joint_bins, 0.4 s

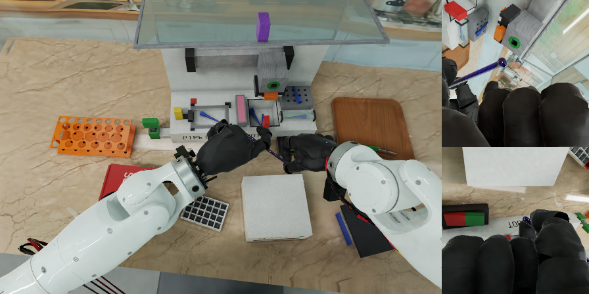R joints -69 -37 50 -114 -17 25 37, 416 -111 161, -20 65 -73, -93 12 36, 2, tips -18 -124 183, -5 -139 188, -24 -119 108, -11 -113 98, 0 -120 88. L joints 80 -56 -46 -110 112 0 8, 441 -28 220, 66 -30 -69, 43 -60 68, 38, tips -49 128 201, -38 169 196, -32 128 106, -16 126 95, -5 130 83. Camera 164 13 777, 41 3 -91, 9 -100 1

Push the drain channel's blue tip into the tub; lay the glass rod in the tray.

128 128 128 128 128 128 128 0 128 128 128 128 128 128 128 128 128 128 128 128 128 128 128 137 141 123 104 124 126 118 114 128 128 128 128 128 128 128 128 128 128 128 128 128 128 128
